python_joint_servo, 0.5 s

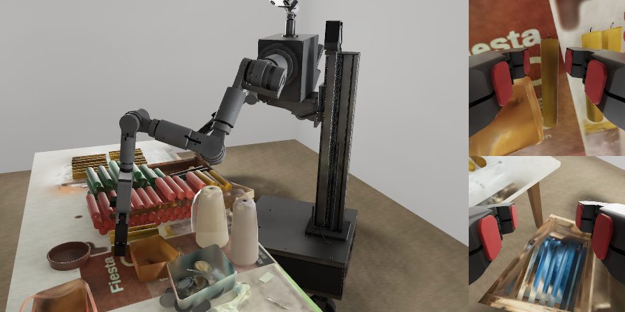R joints 105 -89 72 89 -13 -57 -157, 707 -426 76, 75 -3 -66, -4 -100 0, 106. L joints -102 -55 80 -88 -30 98 -21, 473 739 35, 13 7 -99, 48 -88 0, 72. Torso joints 474. Base. Head 44 48. Camera -376 1856 863, 33 -88 -34, -94 -35 0
right.servo_j([1.826, -1.560, 1.261, 1.555, -0.224, -1.001, -2.736])
right.gripper.move(0.106)
left.servo_j([-1.776, -0.956, 1.404, -1.535, -0.519, 1.704, -0.371])
left.gripper.move(0.072)
torso.move(0.474)
base.move(0.000, 0.000, 0.000)
head.move(0.766, 0.837)

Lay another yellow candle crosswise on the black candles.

left.servo_j([-1.761, -0.971, 1.410, -1.504, -0.506, 1.658, -0.363])
left.gripper.move(0.016)
